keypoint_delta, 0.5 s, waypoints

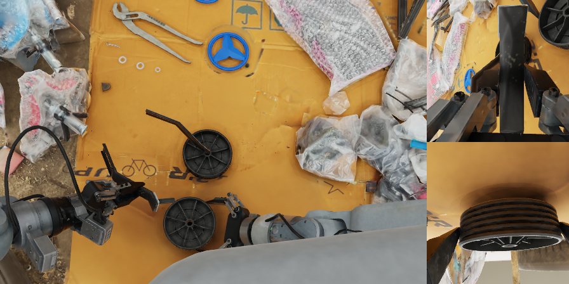R -25 1138 117, -74 66 15, -19 0 -98, 99. L -142 1003 172, 75 56 36, -28 75 -60, 22. Camera 1170, 0 97 26, 100 0 0

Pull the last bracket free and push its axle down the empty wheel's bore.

R503512500499503485504500509 L500500500506484513494516487
